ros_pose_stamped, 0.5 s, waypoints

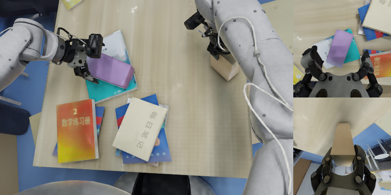R 536 -232 132, -10 -10 -99, 70 -71 0, 60. L 475 174 159, 7 -51 -85, -100 -1 -8, 121. Camera 190 -177 869, 23 23 -94, 10 -97 -22
right_pose: {position: {x: 0.5364, y: -0.2322, z: 0.1321}, orientation: {x: 0.922, y: 0.380, z: -0.064, w: 0.028}}
right_gripper: {position: 0.0596}
left_pose: {position: {x: 0.4754, y: 0.1745, z: 0.1587}, orientation: {x: 0.677, y: -0.685, z: 0.217, w: 0.161}}
left_gripper: {position: 0.1206}

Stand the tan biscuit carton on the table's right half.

right_pose: {position: {x: 0.5370, y: -0.2322, z: 0.1278}, orientation: {x: 0.922, y: 0.380, z: -0.064, w: 0.028}}
right_gripper: {position: 0.0193}
left_pose: {position: {x: 0.4754, y: 0.1743, z: 0.1588}, orientation: {x: 0.677, y: -0.684, z: 0.217, w: 0.161}}
